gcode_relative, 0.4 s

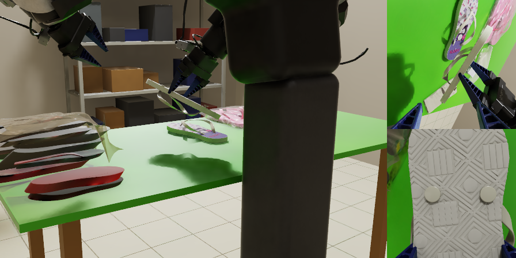R 364 -19 162, 47 48 -74, 31 -88 -37, 70. L 393 205 278, 12 -73 -67, 37 -59 72, 51. Camera -648 695 347, 77 -59 -23, -61 -79 0

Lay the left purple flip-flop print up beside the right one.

T1 G91 G1 X-1.3 Y4.8 Z15.5 A13.0 B-9.6 C3.7 S53.6
T2 G91 G1 X-8.2 Y-11.7 Z-1.6 A-3.4 B11.9 C3.6 S50.1
